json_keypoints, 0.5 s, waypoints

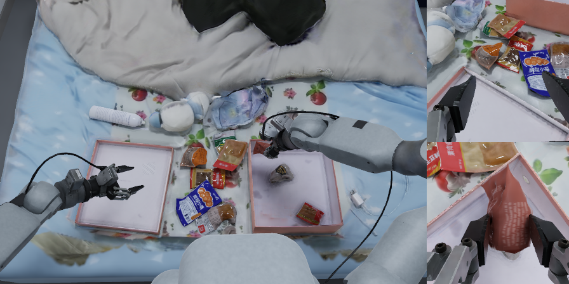R 514 -153 171, 20 19 -96, 79 -61 5, 39. L 400 269 242, 39 -67 -63, -87 -50 0, 65. Camera 27 32 1365, 40 0 -92, -1 -100 -1
{"right": {"points": [489.5, -175.5, 285.8, 490.7, -134.7, 169.2, 537.1, -170.9, 171.9]}, "left": {"points": [353.0, 350.1, 317.2, 362.7, 248.1, 241.6, 436.5, 290.5, 241.6]}}

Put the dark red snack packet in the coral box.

{"right": {"points": [497.7, -174.7, 168.9, 500.4, -136.4, 52.0, 542.8, -170.1, 54.5]}, "left": {"points": [353.0, 350.2, 316.9, 362.4, 248.0, 241.4, 436.7, 290.7, 241.5]}}
